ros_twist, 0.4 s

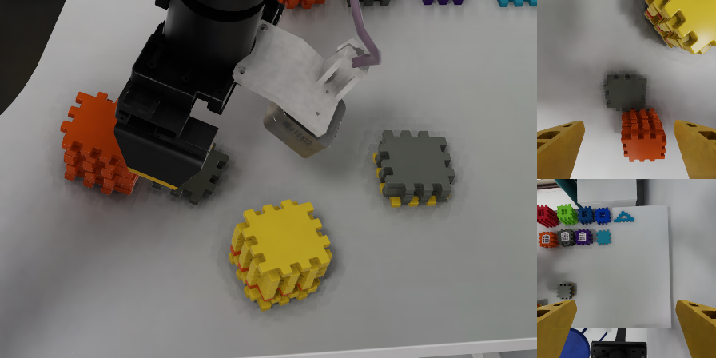R 276 -352 301, 46 1 -89, 0 -100 -2, 94. L 246 67 64, 1 1 -100, -88 47 0, 84. Camera -247 215 721, 54 -24 -81, -15 -97 19

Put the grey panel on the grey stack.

right_twist: {linear: {x: 0.000, y: 0.000, z: 0.000}, angular: {x: 0.00, y: 0.00, z: 0.00}}
right_gripper: {position: 0.094}
left_twist: {linear: {x: -0.001, y: 0.001, z: -0.029}, angular: {x: 0.00, y: 0.00, z: 0.00}}
left_gripper: {position: 0.084}
